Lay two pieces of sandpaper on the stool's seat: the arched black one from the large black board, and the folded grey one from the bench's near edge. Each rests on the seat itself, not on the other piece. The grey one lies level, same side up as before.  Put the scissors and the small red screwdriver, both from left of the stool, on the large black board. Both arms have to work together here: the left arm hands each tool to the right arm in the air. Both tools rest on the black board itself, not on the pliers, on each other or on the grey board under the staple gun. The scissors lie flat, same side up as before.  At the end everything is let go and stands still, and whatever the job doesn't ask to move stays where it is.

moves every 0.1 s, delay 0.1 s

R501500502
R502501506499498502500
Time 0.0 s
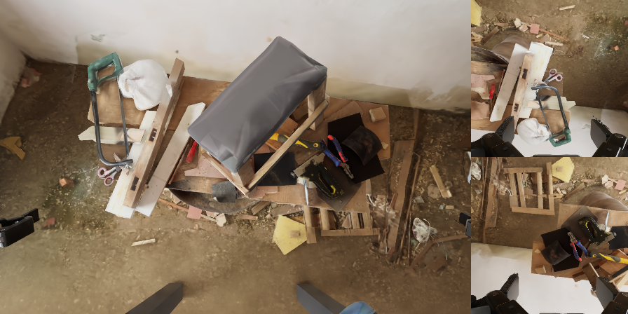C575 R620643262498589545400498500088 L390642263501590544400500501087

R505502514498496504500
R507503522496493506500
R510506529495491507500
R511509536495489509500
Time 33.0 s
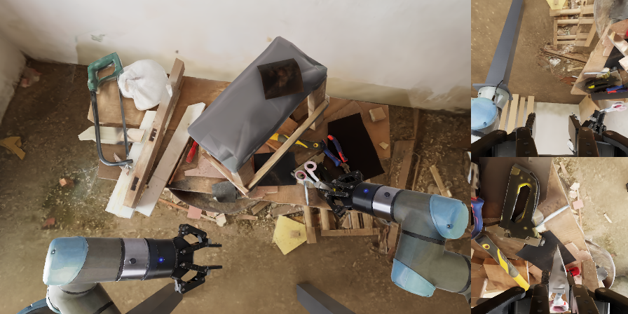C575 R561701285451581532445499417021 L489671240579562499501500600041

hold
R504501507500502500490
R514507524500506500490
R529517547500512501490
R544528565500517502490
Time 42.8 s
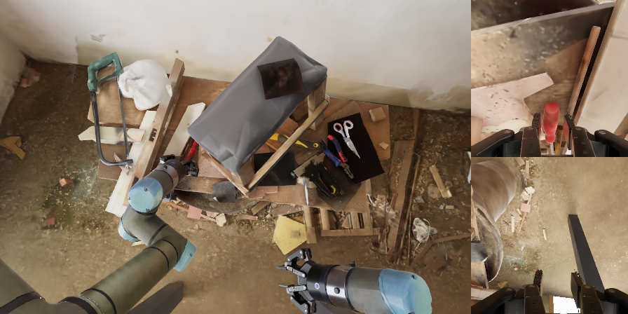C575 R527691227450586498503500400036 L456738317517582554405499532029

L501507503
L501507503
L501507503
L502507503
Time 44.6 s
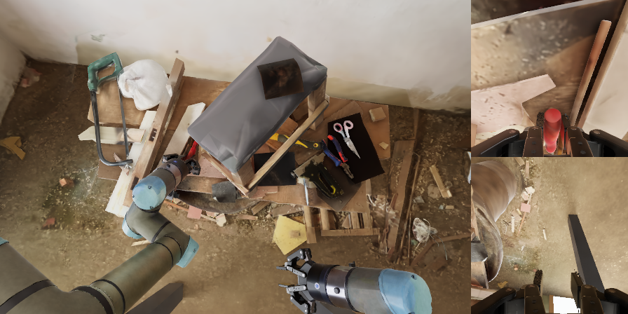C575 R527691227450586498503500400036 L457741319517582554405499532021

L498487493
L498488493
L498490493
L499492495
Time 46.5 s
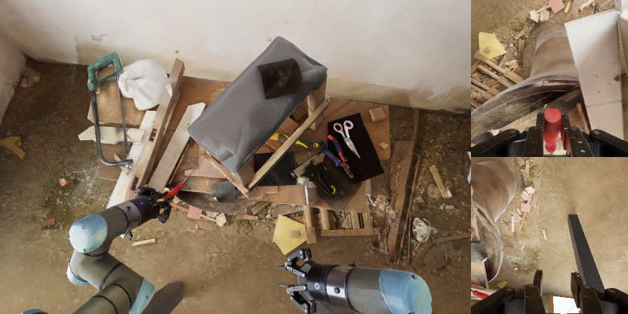C575 R527691227450586498503500400036 L443729279538584538431499572021

L489496460501513498490
L495498482500506499490
L499500495
hold
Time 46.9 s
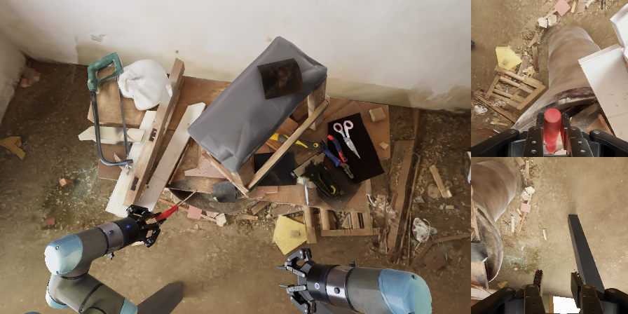C575 R527691227450586498503500400036 L439728265545583532443499582021

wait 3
L506499500500501500490
L524495499500505501490
L550489496500510501490
L574481490500516501490
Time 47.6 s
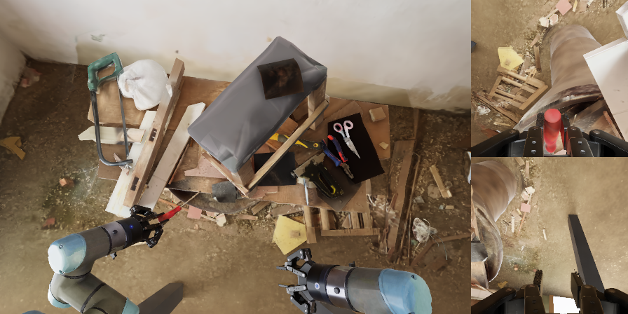C575 R527691227450586498503500400036 L444727265546584530446499584021

L591476479499520500490
L602470466499523500490
L605467452499523500490
L600464441500523501490
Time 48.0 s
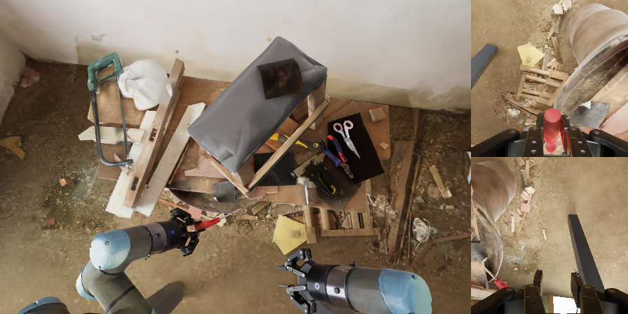C575 R527691227450586498503500400036 L477718256551584517469500595021

L588465435500522501490
L572467437500519501490
L553473446500515500490
L532482464500509500490
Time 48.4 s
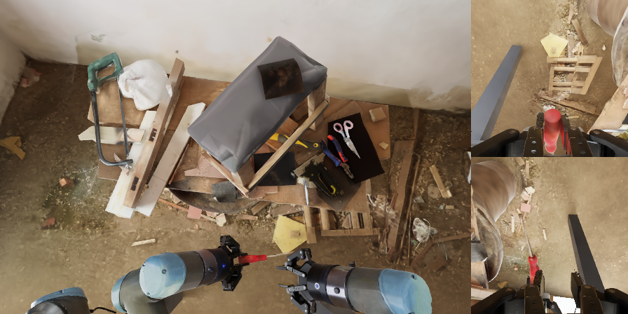C575 R527691227450586498503500400036 L507706233553585503495500600021

L514492484500504500490
L504497497
hold
hold
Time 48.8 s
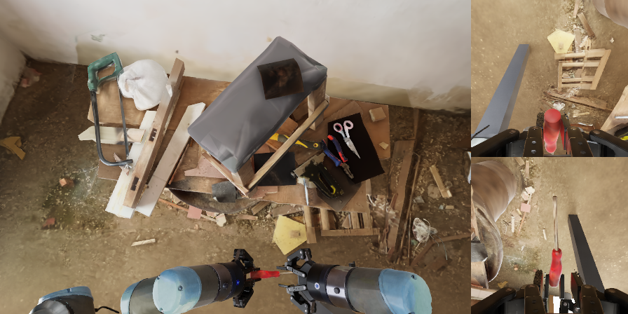C575 R527691227450586498503500400036 L512703227552585500500500600021

hold
R498504500
R492515501500501499500
R485528501
R481536498500502500500
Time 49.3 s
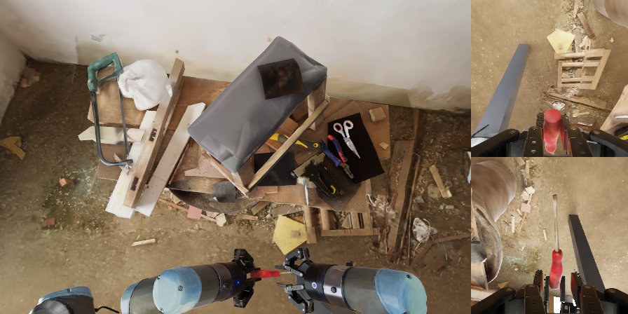C575 R525694227450587499503500400036 L513703227553585500500500600021

R482534496
R487524495
R493511497
R498503499
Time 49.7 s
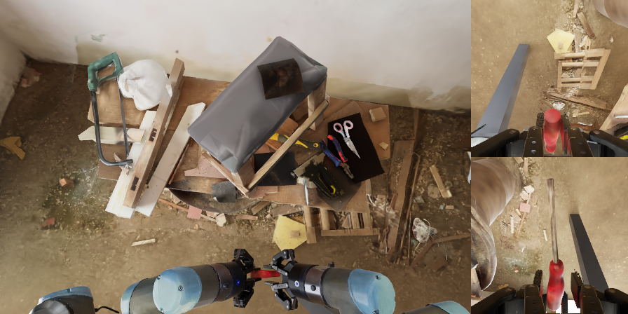C575 R519704226450586499501500400036 L513703227553585500500500600021

hold
hold
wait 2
R500500500500501500465
R500500500500501500465
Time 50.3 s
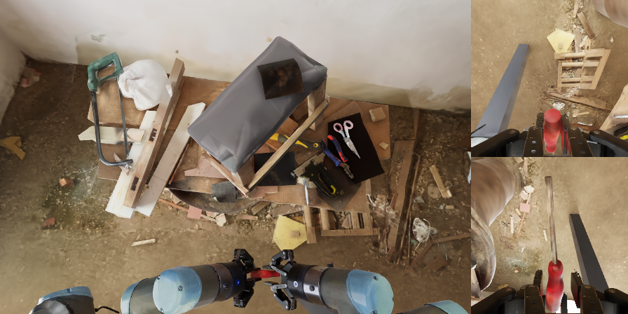C575 R519705226450586499501500400035 L513703227553585500500500600021

R500500500500500500466
R500500499500500500480
R500500499500500500480
R500500499499500500480
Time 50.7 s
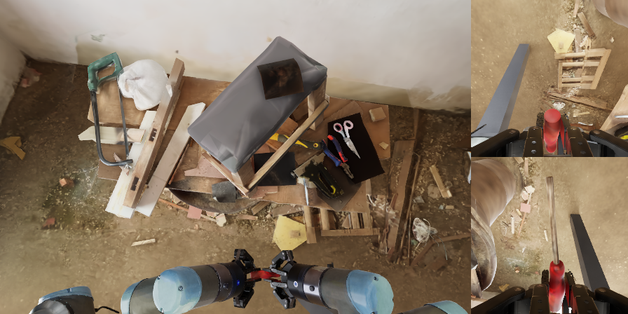C575 R519705226450587500501500400020 L513703227553585499501500600021

hold
hold
hold
hold
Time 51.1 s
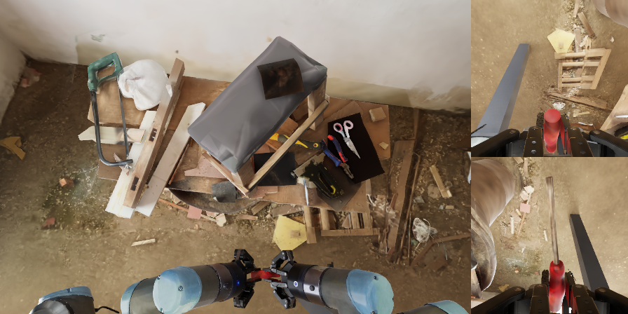C575 R519705226450587500501500400020 L513703227553585499501500600021

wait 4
L500500501500500500521
L500500501500500500521
L500500501500500500521
L500500500500500500514
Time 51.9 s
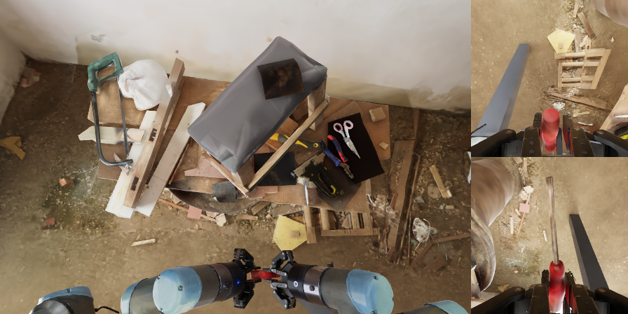C575 R519705226450587499501500400020 L513703227553585500500500600033

hold
hold
L498498500500500500508
L496495500500500500508
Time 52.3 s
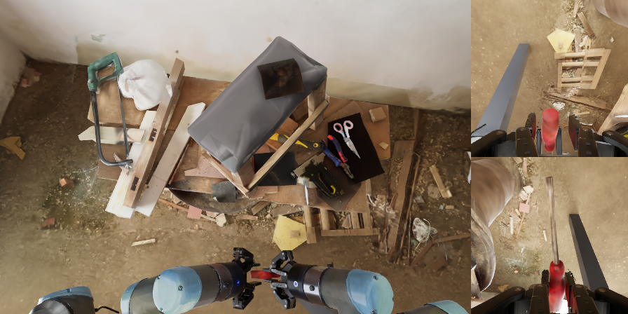C575 R519705226450587499501500400020 L513703227553585500500500600042

L493491500500500500523
L492488499500500500515
L492486499500500500529
L492486500500500500517
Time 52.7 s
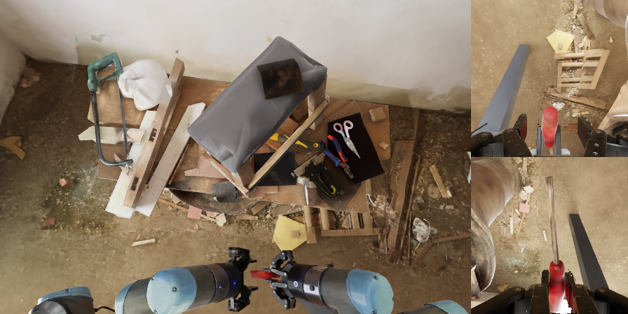C575 R519705226450587499501500400020 L510700227553585500500500600063

L493489500500500500522
L494491500500500499511
L497494499500501499508
L498497500
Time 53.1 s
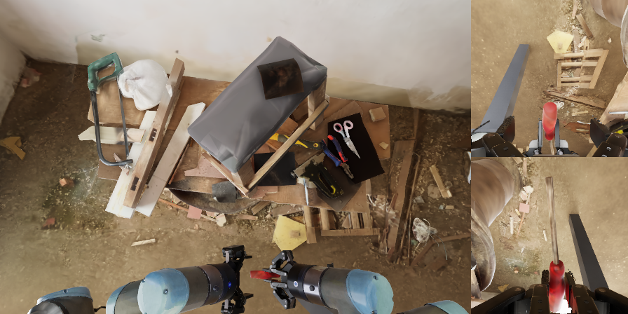C575 R519705226450587499501499400020 L508696227553585500500500600087

hold
hold
hold
R502500510500503500490
R508500535500510499490
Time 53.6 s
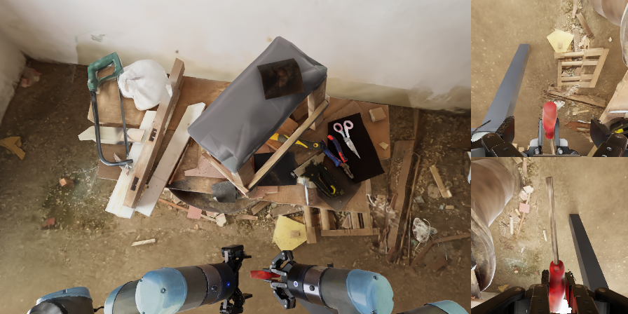C575 R519705226450587499501499400020 L508695227553585499501500600087

R520501572500520499490
R536504606499530499490
R557510632499537500490
R580518645499543500490
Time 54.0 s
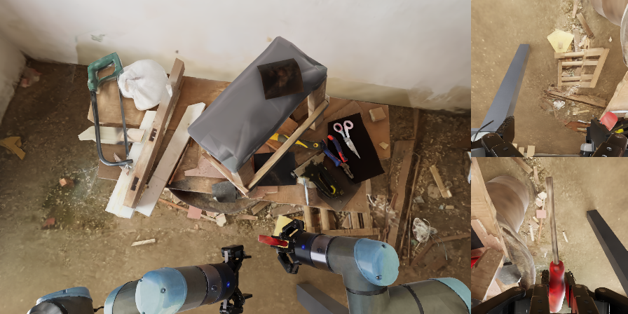C575 R528705253452587512474499403020 L508695227553585499501500600087

R559514595500529500490
R573520592500530501490
R593528597500534502490
R585526585500530502490
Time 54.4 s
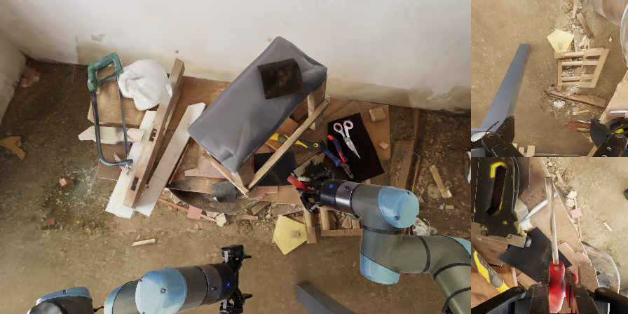C575 R553712293460587530437498423020 L508695227553585499501500600087

R587529570500529502490
R597533563501530502490
R587530555500526501490
R575527537501521501490
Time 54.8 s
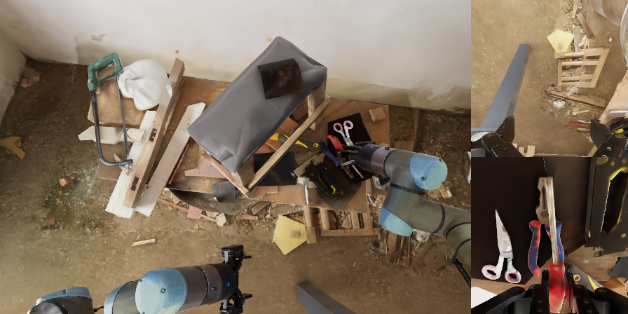C575 R588723322473586544411496454020 L508695227553585499501500600087

R565523529501518501490
R567524528501518502490
R529511511500508501490
R508503502
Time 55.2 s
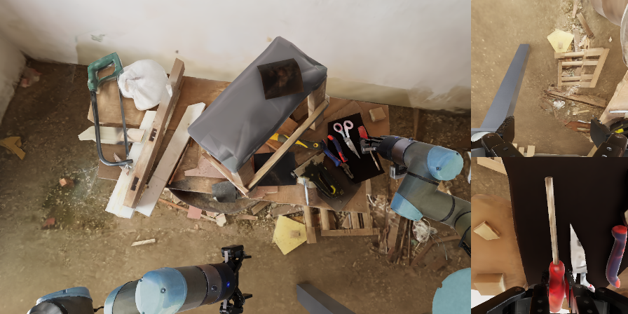C575 R610732332482585549404494474020 L508695227553585499501500600087

hold
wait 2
R501503500
R501506500
R501511500
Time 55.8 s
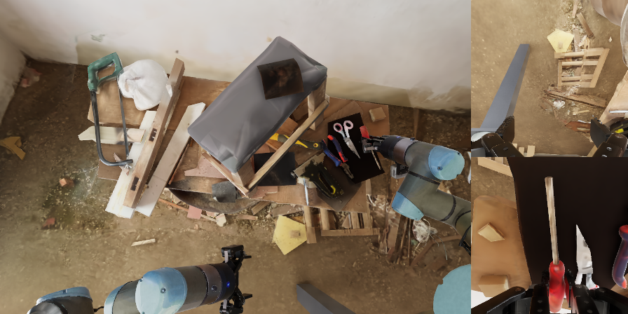C575 R611732332482585550403494475020 L508695227553585499501500600087

R501513499
R500513499501500500490
R500510499
R500508499
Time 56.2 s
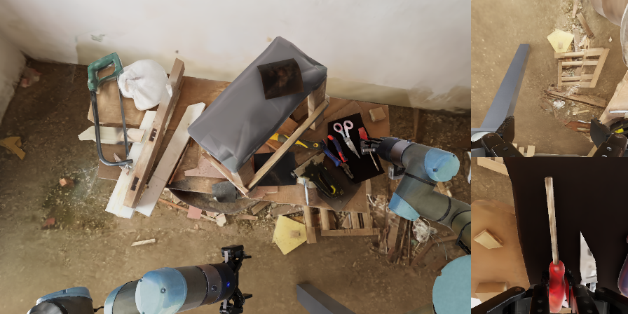C575 R611736332482585550403495475020 L508695227553585499501500600087

R500508499
R500505499500500500515
R500503500500500500515
R500501500500500500515
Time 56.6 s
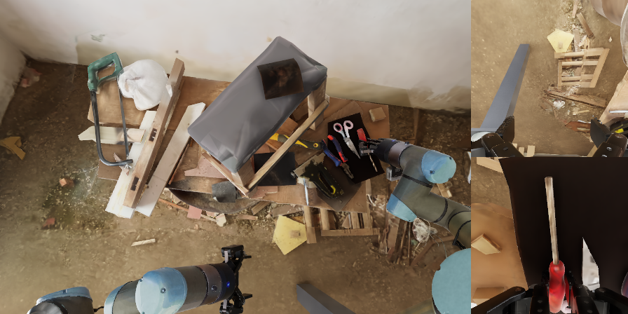C575 R611739332482584551403495475023 L508695227553585499501500600087

R500501500500500500509
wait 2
R500497500
R500493500
R500488500500500500505
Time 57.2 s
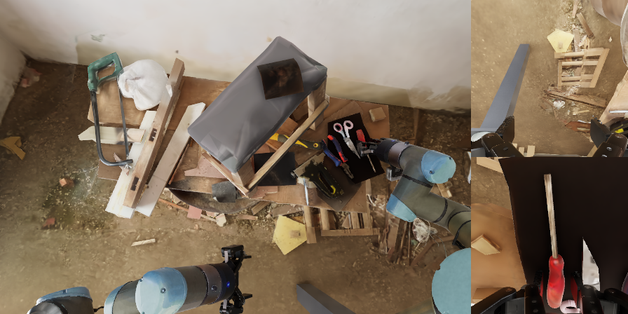C575 R611739332482584551403495475035 L508695227553585499501500600087

R500485500500500500505
R500484501500500500521
R500484501500500500517
R500485501500500499534
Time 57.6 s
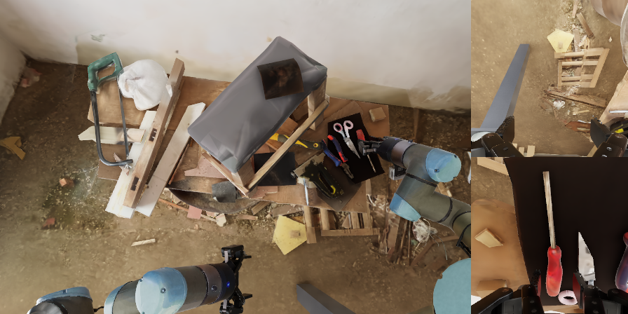C575 R611734332482585550403495475046 L508695227553585499501500600087

R500486500500500499521
R500488500500500500531
R500489501500500500519
R501493501500500500514
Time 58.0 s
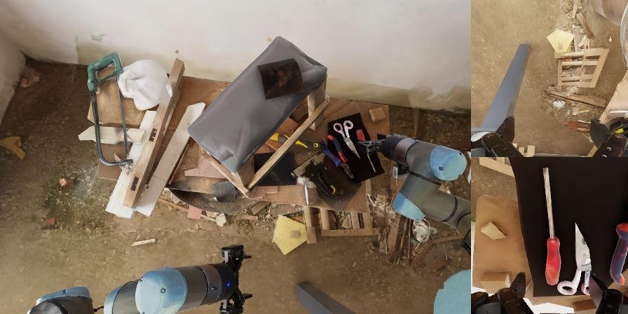C575 R611730332482585550403495475080 L508695227553585499501500600087

R501496501
hold
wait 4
R503491495
R510469481
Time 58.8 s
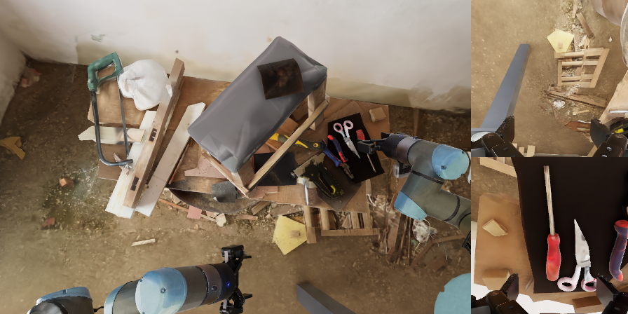C575 R611728332483585550403495475088 L508695227553585499501500600087

R517444462
R519429445
R515430438
R508443441
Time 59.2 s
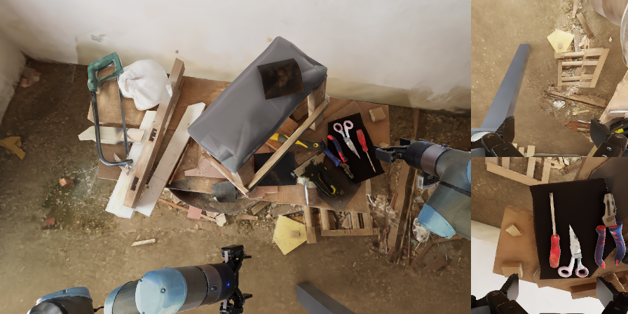C575 R617709318483585550403495475088 L508695227553585499501500600087

R503464458
R500485480
R500497495
hold
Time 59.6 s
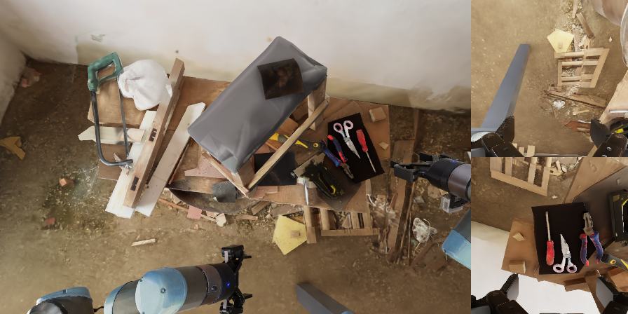C575 R619696305483585550403495475088 L508695227553585499501500600087

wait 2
L501503505
L501510518500499499500
L500521538500499498500
L495532558500499496500
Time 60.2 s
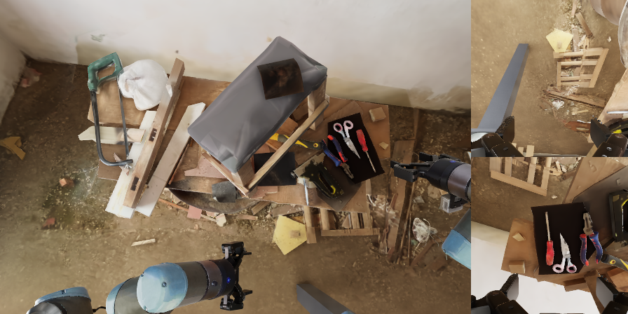C575 R619696305483585550403495475088 L508698231554584500501500600087

L487542574501500494500
L476550583502499492500
L463555586503499491500
L451557581504498491500
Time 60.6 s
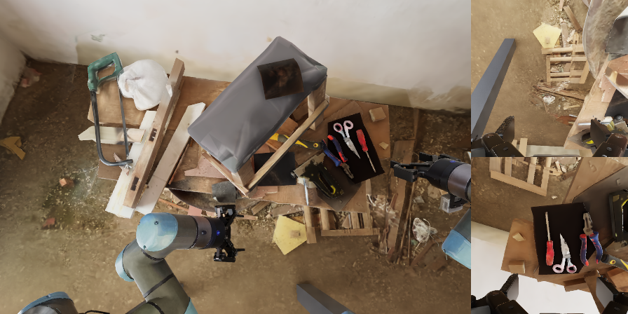C575 R619696305483585550403495475088 L502713257560580502499498600087

L444555572506498491500
L444549557506498492500
L452539541505498494500
L468525524503499496500
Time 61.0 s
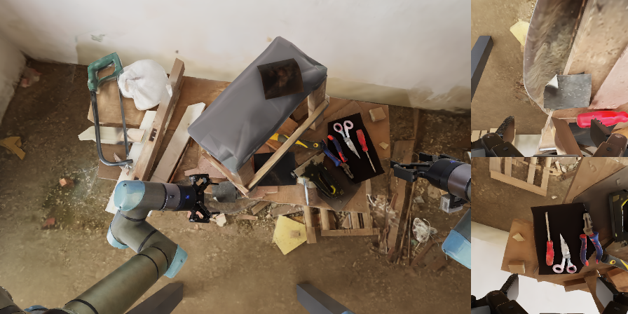C575 R619696305483585550403495475088 L483731282569572508496492600087

L485512510
L496503502
hold
hold
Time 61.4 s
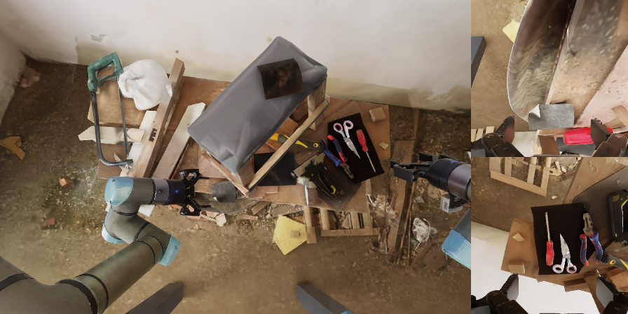C575 R619696305483585550403495475088 L477736286570570510495490599087

hold
L503502500
L506504500
L510507501
L512508501500499500500
L514508502
L514509501
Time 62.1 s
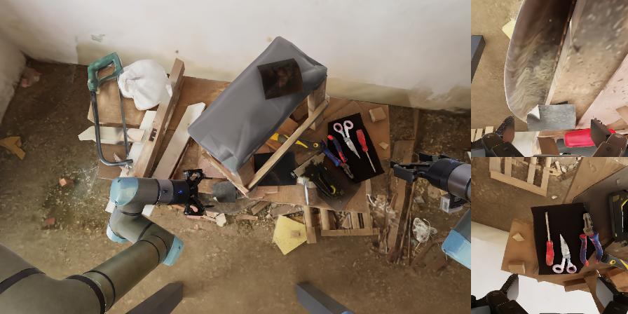C575 R619696305483585550403495475088 L480738286570570511495490599087

L513508502500499500500
L511508501
L509507501
L508507501
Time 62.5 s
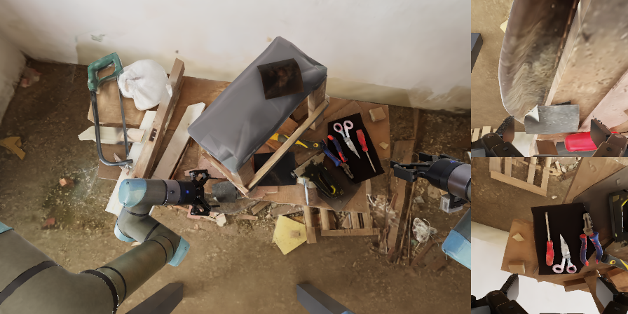C575 R619696305483585550403495475088 L484741287570570512494490599087

L507506501
L508506502
L507506501
L507506501
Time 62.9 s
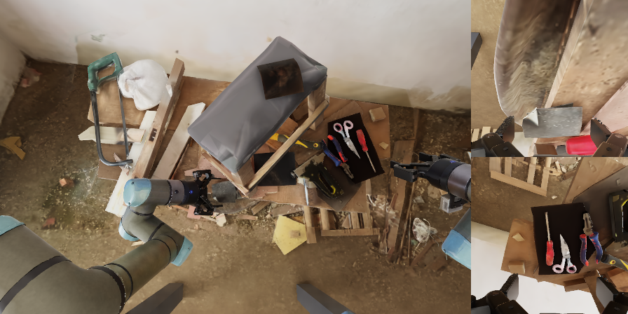C575 R619696305483585550403495475088 L487743287570570512494490599087

L504504500500500501460
L503502501500500501460
L501501500500500500460
L501500500501500500460
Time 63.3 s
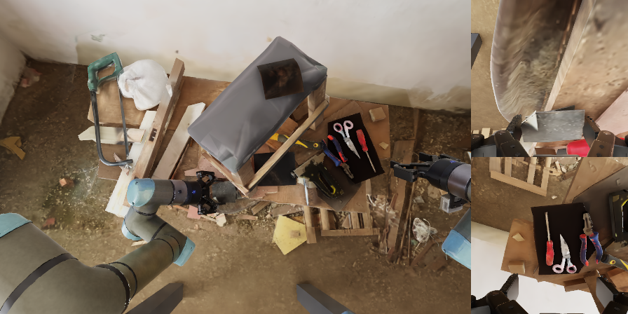C575 R619696305483585550403495475088 L488744288570571512494490599072

L501500500501500500460
L500501500500500500460
L500500500500500500460
hold
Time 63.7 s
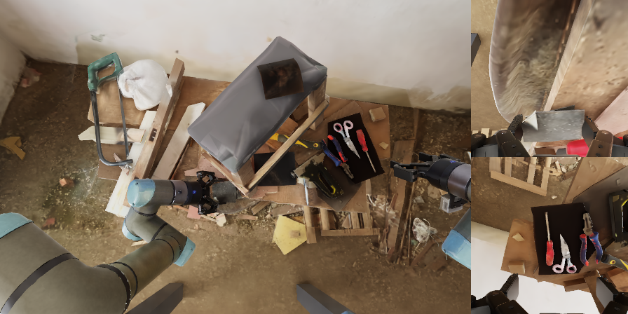C575 R619696305483585550403495475088 L488744288570570512494489599070

hold
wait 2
L500497499
L499494498
L497490496
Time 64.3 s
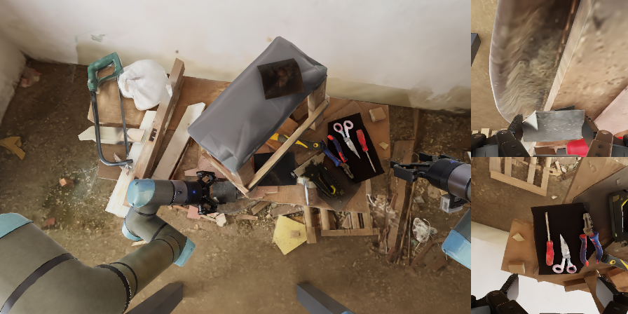C575 R619696305483585550403495475088 L488744287570571512494489599070

L495489495
L492491493
L490494491
L489496490
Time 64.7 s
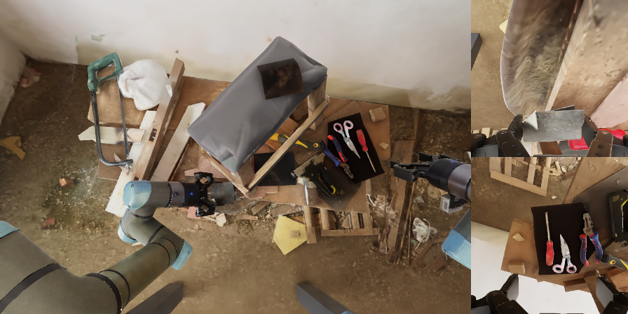C575 R619696305483585550403495475088 L486740285570571512494489599070

L489496490
L489496490
L489496489
L490496490
